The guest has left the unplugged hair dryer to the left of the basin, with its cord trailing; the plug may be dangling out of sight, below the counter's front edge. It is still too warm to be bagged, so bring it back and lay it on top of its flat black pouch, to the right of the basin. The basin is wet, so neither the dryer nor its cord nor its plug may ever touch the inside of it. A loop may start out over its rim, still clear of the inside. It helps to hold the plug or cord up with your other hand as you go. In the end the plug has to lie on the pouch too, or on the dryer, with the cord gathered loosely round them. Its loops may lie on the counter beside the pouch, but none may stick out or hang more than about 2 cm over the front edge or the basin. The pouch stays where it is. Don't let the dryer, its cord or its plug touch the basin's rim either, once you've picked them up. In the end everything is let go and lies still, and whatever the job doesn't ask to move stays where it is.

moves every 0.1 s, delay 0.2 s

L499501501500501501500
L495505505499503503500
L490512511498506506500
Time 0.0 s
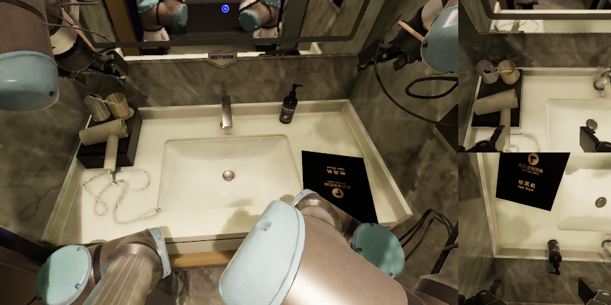C553 R593586381498588548400502492088 L427590371496588547600501507088

L484521518496511509500
L477530524495515513500
L471539530493520516500
L465547534492524519500
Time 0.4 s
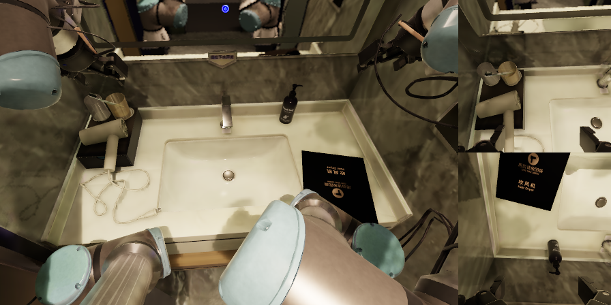C553 R593586381498588548400502492088 L425592373495588546600505502088

L460555536490527522500
L457562536488530523500
L454567535486533524500
L453572533484534525500
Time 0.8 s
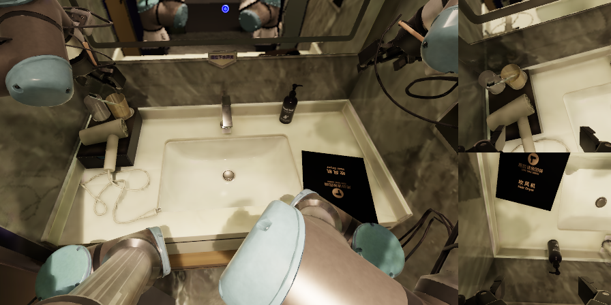C553 R593586381498588548400502492088 L417602381490590542597519483088

L453574529483536524500
L454576525482536524500
L456576521482536522500
L458574516481535521500
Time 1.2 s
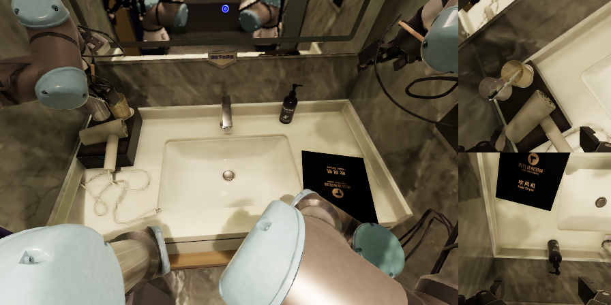C553 R593586381498588548400502492088 L405618389482592534582533454088

L461570511482534519500
L465565507482531517500
L470559504484528515500
L475551502485524512500
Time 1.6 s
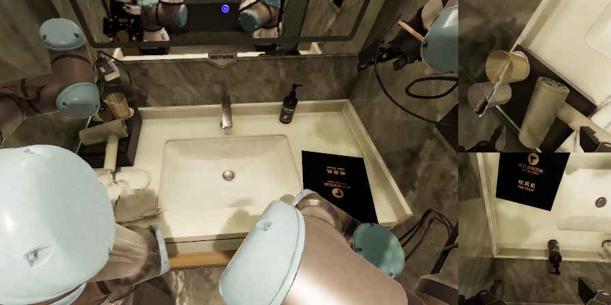C553 R593586381498588548400502492088 L395636393474593527558537428088

L480541500488520510500
L485530499491514507500
L491520499494509504500
L494512499496505503500
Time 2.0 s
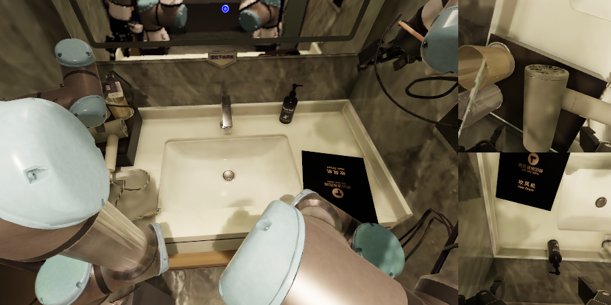C553 R593586381498588548400502492088 L389648394469593521538532413088

L497507499498503501500
L498504499
L499502499
hold
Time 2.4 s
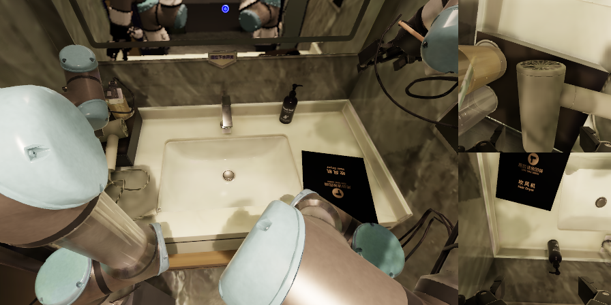C553 R593586381498588548400502492088 L387652394468593519532530410088

hold
hold
hold
hold
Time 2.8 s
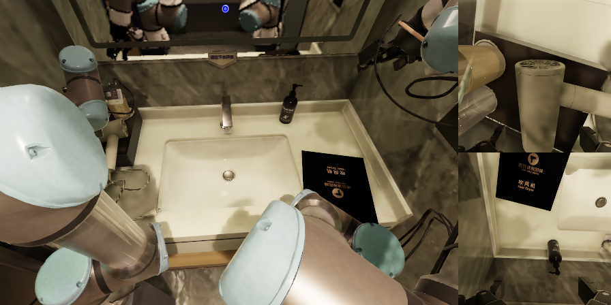C553 R593586381498588548400502492088 L387652394468593519531529410088

hold
R498501502500499500500
R493504507499496500500
R484508515499491500500
R472514525498484500500
R458521534497478501500
R442529543496471501500
R423537548495465501500
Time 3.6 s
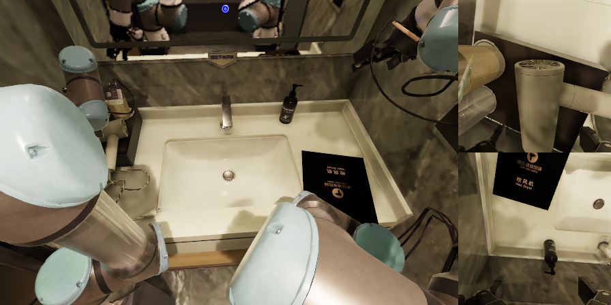C553 R589588384495588547401502485088 L387652394468593519531529410088

R403545550495460500500
R383554548495455500500
R403544535496464500500
R388551528496462500500
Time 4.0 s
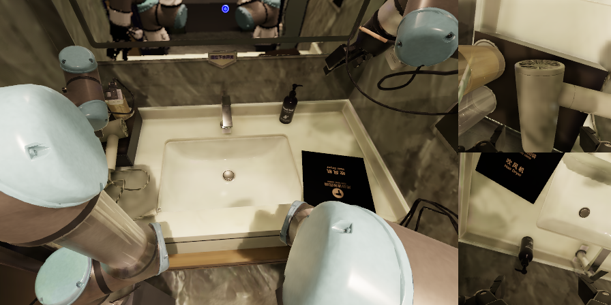C553 R573596395482590541409500459088 L387652394468593519531529410088

R372559517495459499500
R395548510496467499500
R375559500496462499500
R406545496497472499500
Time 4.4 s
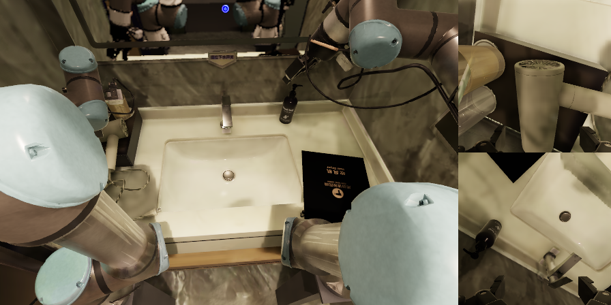C553 R546608402471591529427499432088 L387652394468593519531529410088

R384557484496466499500
R365568467496461499500
R387557469496467499500
R372568451496463498500
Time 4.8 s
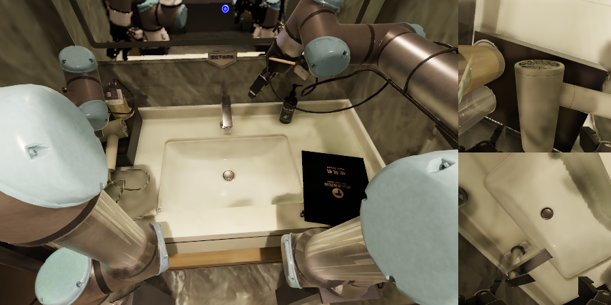C553 R520621401465592517448497415088 L387652394468593519531529410088

R406551459497472499500
R392562441497468498500
R420547453498476499500
R405559433497470498500
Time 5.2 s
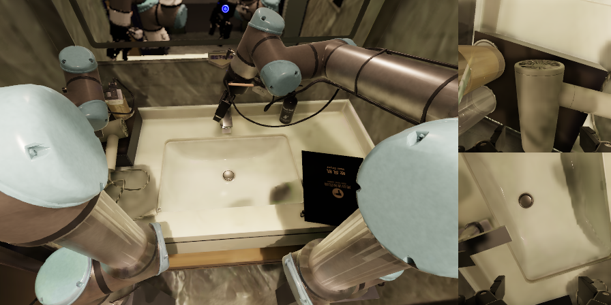C553 R491636391463593504475494403088 L387652394468593519531529410088

R398568415497467498500
R417556427497472498500
R415562413497470498500
R421563405498470498500
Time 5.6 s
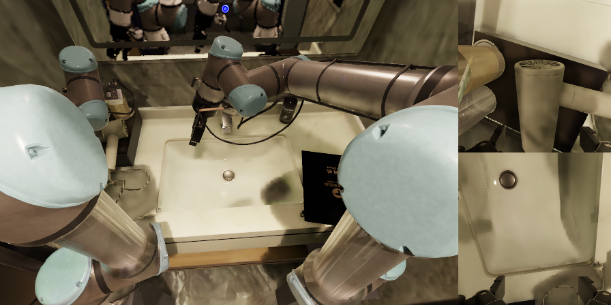C553 R469650376465593493498492400088 L387652394468593519531529410088

R440550423498476499500
R444551418498476499500
R452548421498478498500
R459544426498480498500
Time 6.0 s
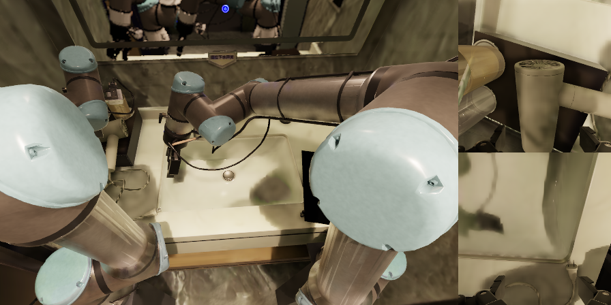C553 R451664355469594483521490403088 L387652394468593519531529410088

R469536440499484499500
R479524459499489499500
R488514476500494500500
R494507487500497500500
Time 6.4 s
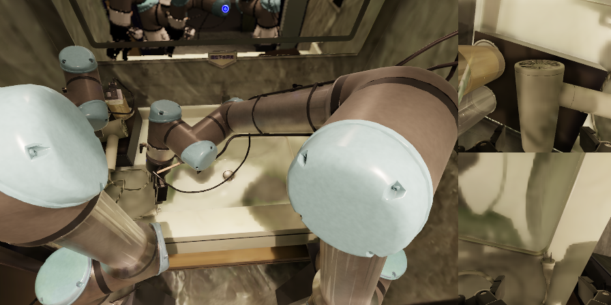C553 R441674338474594477537488408088 L387652394468593519531529410088

R497503493
R498502496
R499502497
R500501498
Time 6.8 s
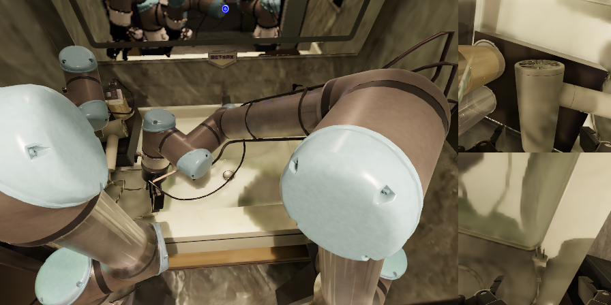C553 R439677334475594476540488409088 L387652394468593519531529410088

hold
hold
hold
hold
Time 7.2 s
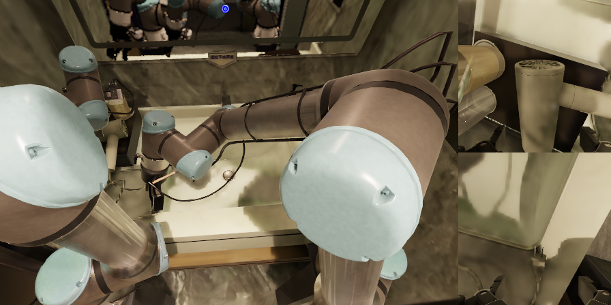C553 R439677333475594476541488409088 L387652394468593519531529410088

hold
R499504500501500499468 L499506501
R497509499503500498468 L497511503
R496514498504500497468 L495517504
R496514498504500498490 L495517503
R496515498504500498476 L495520502
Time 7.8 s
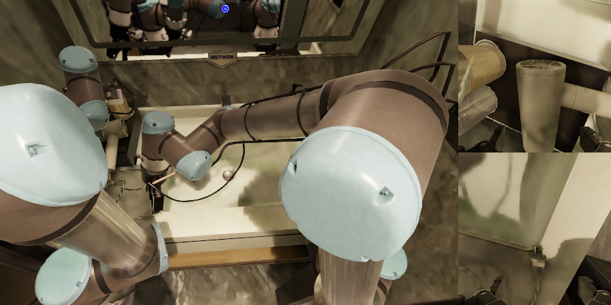C553 R439678333475594477540488409084 L387653394468593519531530410088

R496515498504500498491 L495520502499499500500
R496516497504500497500 L495521502
R497515497504500497500 L495520502
R497515497504500497500 L495519502
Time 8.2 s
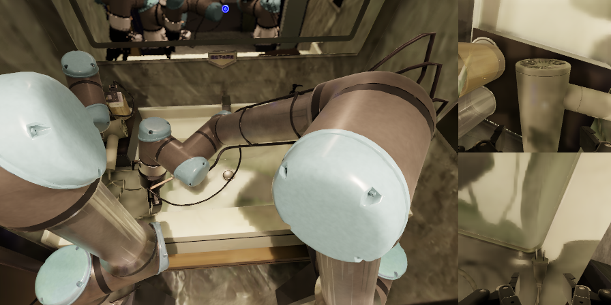C553 R438681332477595480540491409056 L385656395468593519531530410088

R497513498504500498500 L495518501
R497512498504499498500 L495517501
R497511498504499498500 L496516501
R497511498503499498500 L496515500
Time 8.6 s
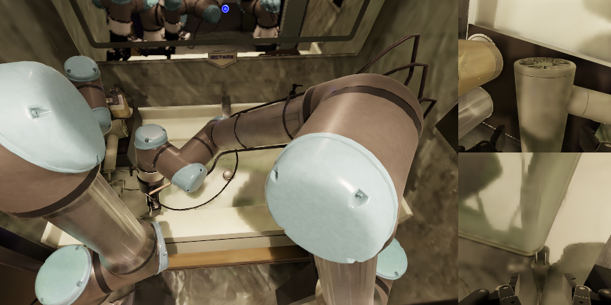C553 R438685331479596483540493409056 L384660396468593519532530410088

R498510498503500498500 L497514500
R498509499 L497512500
R497507499 L498511500
R497506499502500499500 L498510500
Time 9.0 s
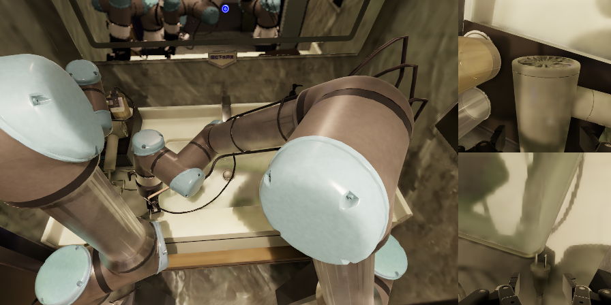C553 R437687331481597486540495409056 L383663397467593519532530410088

R498506499 L499510499
R498506500 L499510499
R498505500502500499500 L499509499
R498505500 L499509499
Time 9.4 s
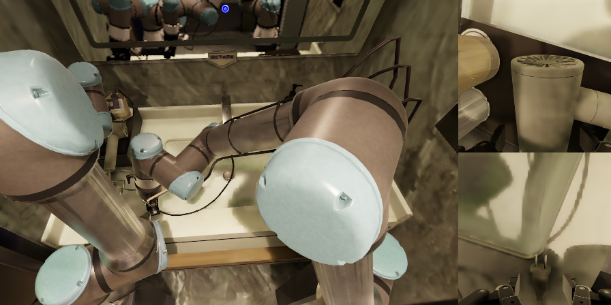C553 R437689330482597487540495409056 L382665397467593519532530410088

R498504500 L499508499
R498504500 L499507499
R498504500 L499507499
R498503500501500499500 L499507499
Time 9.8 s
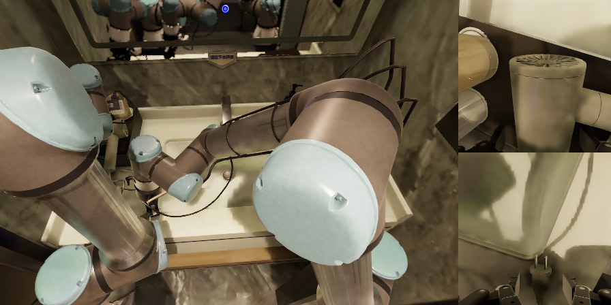C553 R436690330482598488540496409056 L382666398467593519532530410088

R498503500 L499507498
R499503500 L499507498
R499504500502500499500 L500507498
R499504500 L500507499
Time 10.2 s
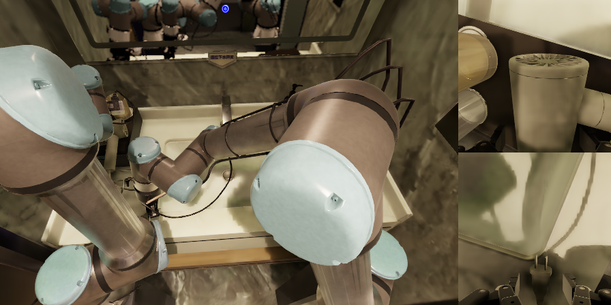C553 R436691330483598489540497408056 L381667398467593519532530410088

R499504500 L500507499
R499504500 L499507499
R499503500 L500506498
R499502500501500500460 L500505498500499500460
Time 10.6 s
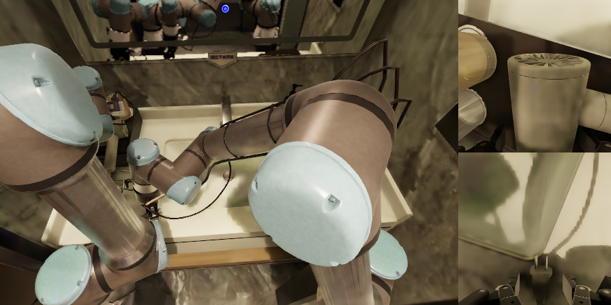C553 R436692330483598490540498408056 L381668398467593519532530410088

R500502500500500500460 L500504498500499500460
R500501500500500500460 L500504498500499500460
L501504498
R500501500500500500460 L501503498499500500460
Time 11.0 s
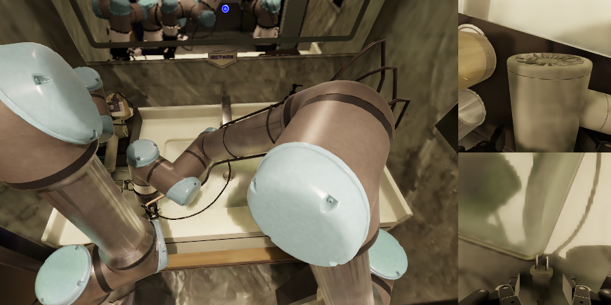C553 R436692330483598491540498408052 L381669398467593519532530410084

R500500500500500500466 L501502498499500500460
R500500500500500500474 L501502498499500500460
R500500500500500500475 L501502498499500500460
R500500500500500500475 L501502498
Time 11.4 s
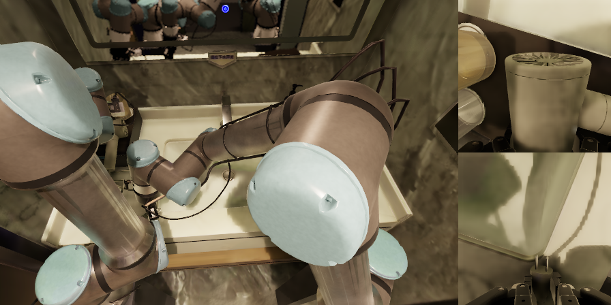C553 R436692330483598491540498408026 L381669398467592519532530410066

L501502499
L501502499
L501502499
L501502499
L501502499
L501502499
L501502499
L501502499
L501502499
L501502499
L501502499
L501502499
R500490500 L505496496499501499490
R500481501500499501490 L508489494498501498490
R500463504499499503490 L514476491
R499447507499499504490 L518464490
R501430510498500506490 L519449491
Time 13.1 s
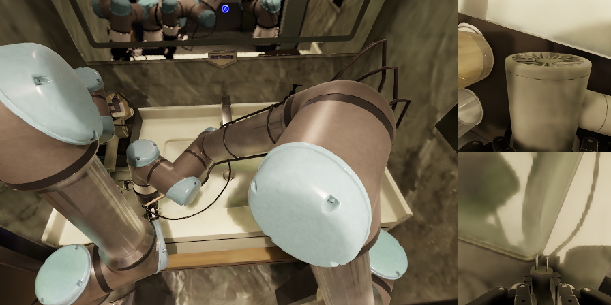C553 R436691330483598490540498409026 L382669397467593518533529410066

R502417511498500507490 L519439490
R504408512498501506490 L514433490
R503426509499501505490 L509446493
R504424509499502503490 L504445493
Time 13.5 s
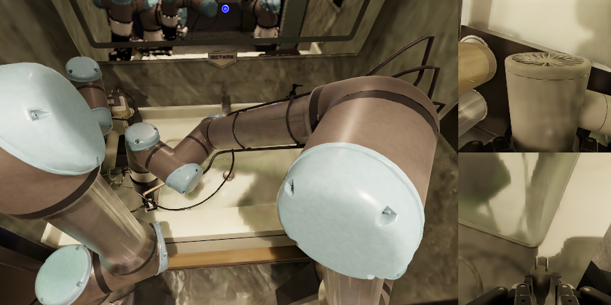C553 R436677331480597489541498409026 L386659394469593517532527409066

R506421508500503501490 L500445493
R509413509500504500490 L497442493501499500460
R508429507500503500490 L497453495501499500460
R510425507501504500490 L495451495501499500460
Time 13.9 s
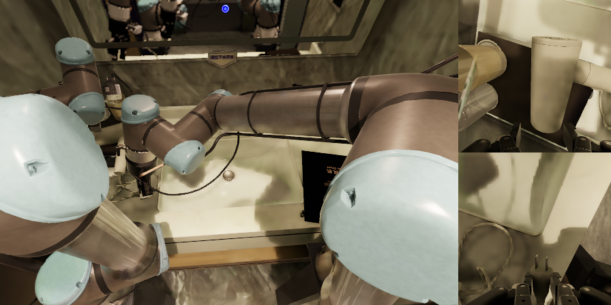C553 R437658334477597488540498408026 L388646392468593517532527410052

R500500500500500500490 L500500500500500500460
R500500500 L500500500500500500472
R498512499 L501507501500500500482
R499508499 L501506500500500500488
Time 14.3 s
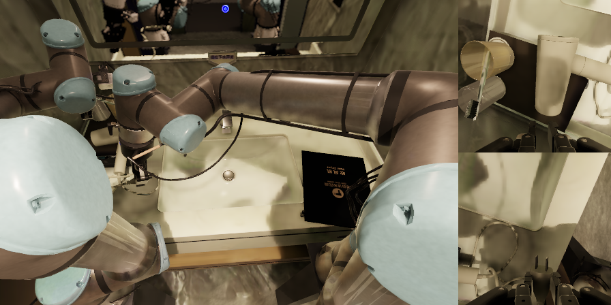C553 R439644335477597488538498407026 L387637391468593517533528410015

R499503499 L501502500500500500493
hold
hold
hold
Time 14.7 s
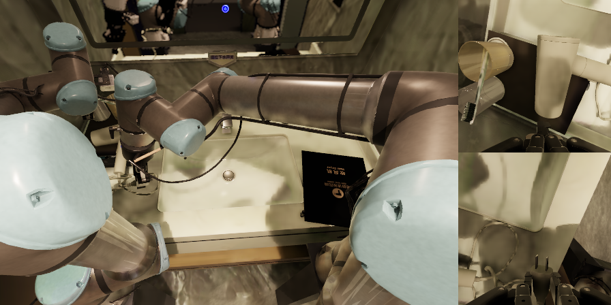C553 R439647335477597488538498408026 L387639392468593517533528410000

hold
L503505500499501499540
L505511501498502497540
L508516502497503496540
L508516502497503496540
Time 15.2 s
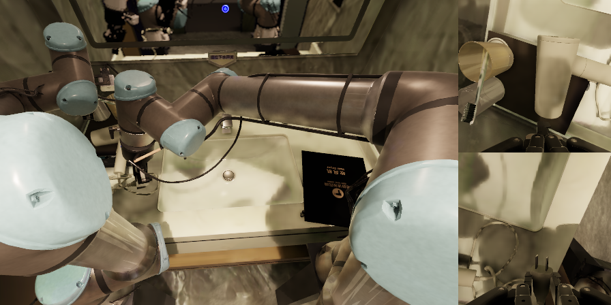C553 R438647335477597488539498408026 L387639392468593517533528410000

L509518502497504496540
L509519502497504496540
L510521502497504495540
L509518502498503496540
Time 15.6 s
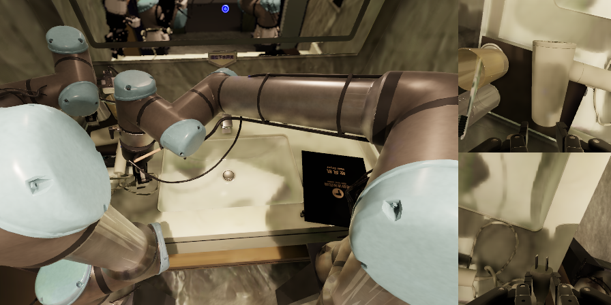C553 R438647335477597488539498408026 L389643392472595516532525408039

L509518503498503496540
L509519503498503495533
L510520503497504495519
L509518503498504496508
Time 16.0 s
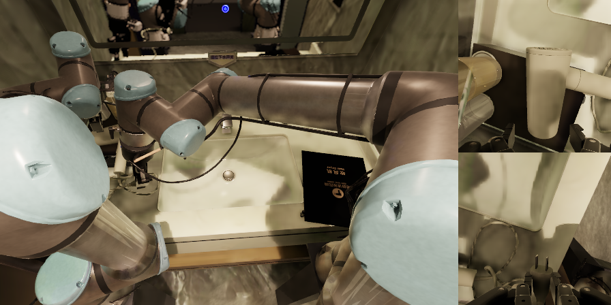C553 R438647335477597488539498408026 L391647393476596515530522407074

L509519503497504496506
L509519503497504496500
L510520503497504495500
L509518502498503496500
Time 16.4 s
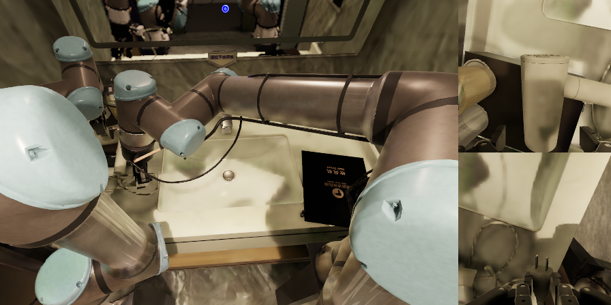C553 R438647335477597488539498408026 L393652393480597513528519406087

L506519502498502497500
L503519502
L500520502
L498520503
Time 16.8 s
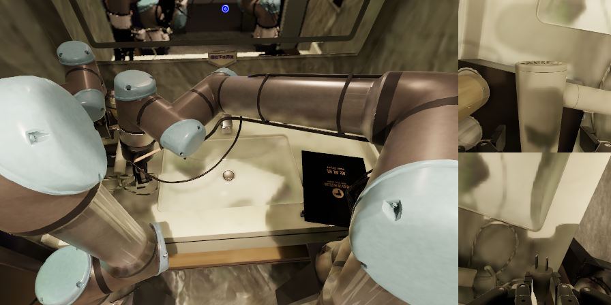C553 R438647335477597488539498408026 L395656394483598512526516405087

L498519503
L497518502
L497515502
L498514502
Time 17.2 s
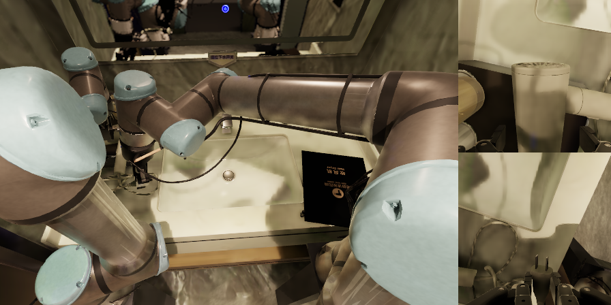C553 R438647335477597488539498408026 L395661395484598511526515405087

L498512502
L498511501
L498511501
L498510501
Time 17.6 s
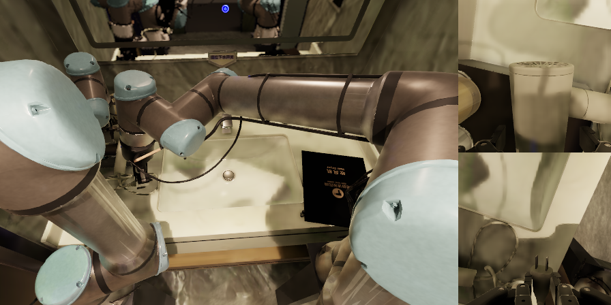C553 R438647335477597488539498408026 L395664395484598511526515405087

L498509501
L498508501
L498507501
L499507501
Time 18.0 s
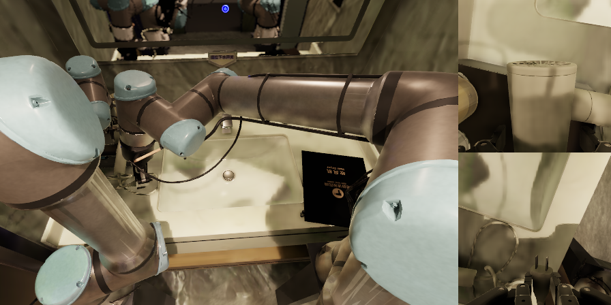C553 R438647335477597488539498408026 L394667395484598511526515405087

L499506501
L499506501
L499505501
L499505501
